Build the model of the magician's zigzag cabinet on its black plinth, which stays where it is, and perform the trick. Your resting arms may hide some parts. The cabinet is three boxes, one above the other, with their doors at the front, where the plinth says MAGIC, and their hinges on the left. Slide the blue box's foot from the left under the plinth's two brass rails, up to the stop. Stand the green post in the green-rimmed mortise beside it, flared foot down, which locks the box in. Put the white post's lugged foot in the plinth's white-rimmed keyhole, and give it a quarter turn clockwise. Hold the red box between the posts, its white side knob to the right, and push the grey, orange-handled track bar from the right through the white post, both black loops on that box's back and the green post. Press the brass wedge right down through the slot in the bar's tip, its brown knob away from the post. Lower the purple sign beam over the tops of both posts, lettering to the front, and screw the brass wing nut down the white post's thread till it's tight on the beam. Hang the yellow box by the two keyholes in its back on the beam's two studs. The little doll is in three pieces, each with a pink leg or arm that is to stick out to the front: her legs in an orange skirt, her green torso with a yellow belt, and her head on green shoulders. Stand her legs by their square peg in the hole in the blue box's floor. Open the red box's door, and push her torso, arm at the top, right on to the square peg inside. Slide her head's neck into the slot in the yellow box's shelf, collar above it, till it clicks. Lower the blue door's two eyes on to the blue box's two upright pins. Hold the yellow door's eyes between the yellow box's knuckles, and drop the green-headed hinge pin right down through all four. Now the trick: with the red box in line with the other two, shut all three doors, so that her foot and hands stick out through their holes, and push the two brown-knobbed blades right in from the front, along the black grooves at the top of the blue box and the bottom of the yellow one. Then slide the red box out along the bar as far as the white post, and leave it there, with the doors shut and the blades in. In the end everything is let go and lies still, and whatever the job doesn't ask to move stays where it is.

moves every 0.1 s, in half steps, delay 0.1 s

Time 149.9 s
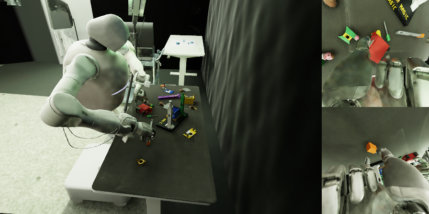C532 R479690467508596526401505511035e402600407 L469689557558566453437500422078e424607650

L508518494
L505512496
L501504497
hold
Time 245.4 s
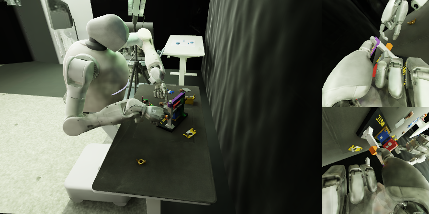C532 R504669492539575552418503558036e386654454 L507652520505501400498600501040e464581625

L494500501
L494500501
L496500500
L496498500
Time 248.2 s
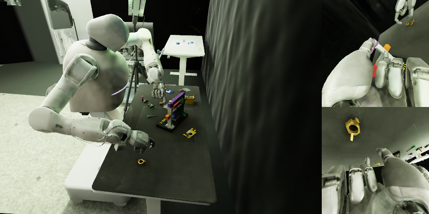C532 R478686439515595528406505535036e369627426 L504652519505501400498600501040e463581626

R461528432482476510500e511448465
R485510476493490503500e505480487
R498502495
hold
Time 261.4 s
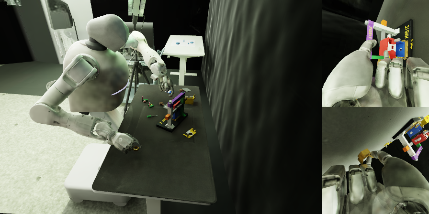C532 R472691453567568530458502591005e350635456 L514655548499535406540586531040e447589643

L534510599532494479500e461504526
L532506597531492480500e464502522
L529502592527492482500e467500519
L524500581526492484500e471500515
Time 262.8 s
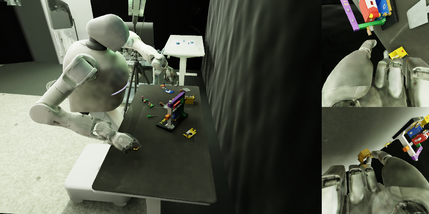C532 R472691453567568530458502591005e351636456 L525657582520565427553556564040e434589651

R559468535513490494498e535526485
R581452550518484490498e551534478
R596432565520478487498e569540472
R603412577520472487498e582540468
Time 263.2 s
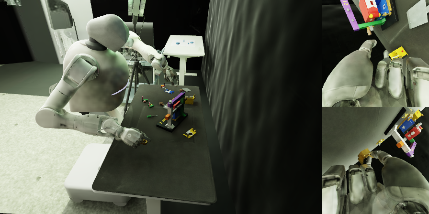C532 R486682462567560543449495586005e359641452 L525657582520565427553556564040e434589651

R600394585519468488498e595534463
R590380592516462486498e602526460
R576370593510458487498e609516459
R555368592505456487498e609502459
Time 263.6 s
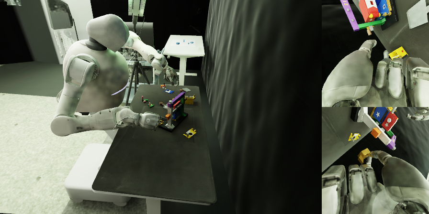C532 R506658481557547567428490568005e380647444 L525657582520565427553556564040e434589651

R534372588499456487498e604490459
R517380578493458490498e598480459
R502392565490462491498e589470463
R492408552488466492498e575466467
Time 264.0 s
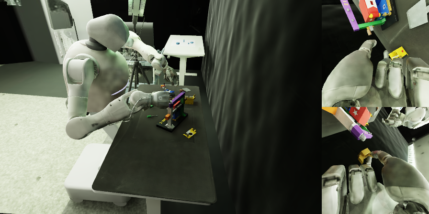C532 R512631500536544582409498541005e402645436 L525657582520565427553556564040e434589651

R485426541489470494498e562466473
R485442531489478494498e547468477
R486460519489484496498e534476483
R491478510493490499498e518486492
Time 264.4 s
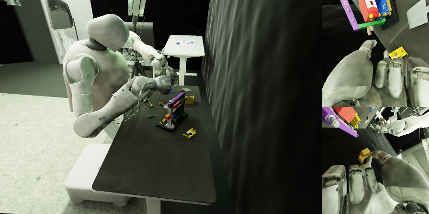C532 R508616508521550584402505522005e414639430 L525657582520565427553556564040e434589651

R497492503e507494497
hold
hold
hold
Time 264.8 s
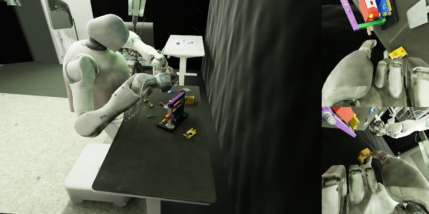C532 R508615509519552583402506519005e417637429 L525657582520565427553556564040e434589651

hold
R500502504e502500499
R501504517500492500498e511496500
R502508530499484498498e523488499
R501514543498476496498e531482495
R502518549498472496498e540476496
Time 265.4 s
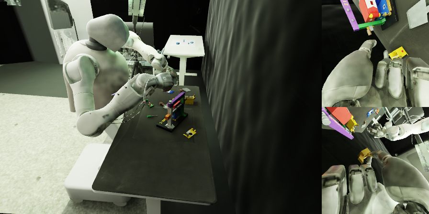C532 R508616514511552584401506510005e420635429 L525657582520565427553556564040e434589651

R502526549497470497498e544470496
R500532544495466498498e548464494
R498538536491466500498e547456493
R497542523489468500498e545452493
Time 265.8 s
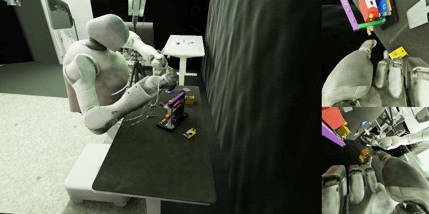C532 R507623524491555583401508485005e429628428 L525657582520565427553556564040e434589651

R501546508489468500498e542448492
R505546491487472501498e538446492
R507542475488476503498e531446491
R508538464488480503498e525448491
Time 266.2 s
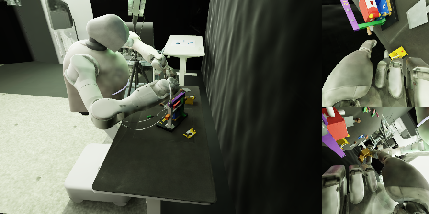C532 R507633524473562574407504462005e438617426 L525657582520565427553556564040e434589651

R511532456488484503498e519452494
R510524454490488502498e515458494
R509518457492492501498e508464494
R508510464494494501498e507474495
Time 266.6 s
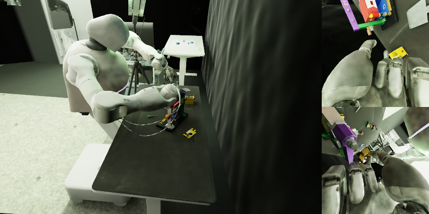C532 R509640515463567565412499452005e442608425 L525657582520565427553556564040e434589651

R506504478e504486498
R501502493e502496499
hold
hold
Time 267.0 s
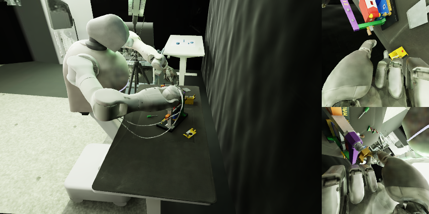C532 R510641511462568563413498450005e443605424 L525657582520565427553556564040e434589651

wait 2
R502504499499498503498
R501506497
R500506500499496503498
R500508500497496503498
R498506501
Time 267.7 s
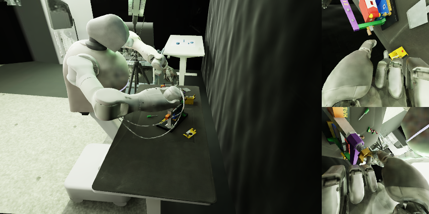C532 R510642510460568562414496449005e444605425 L525657582520565427553556564040e434589651

R499504498
R500506500
R498508501
R498508501
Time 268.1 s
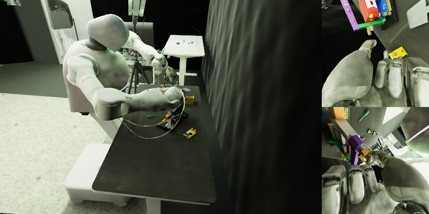C532 R510643510459568561415495448005e444605425 L525657582520565427553556564040e434589651

R500508500
R500508500
R500506500
R500508500
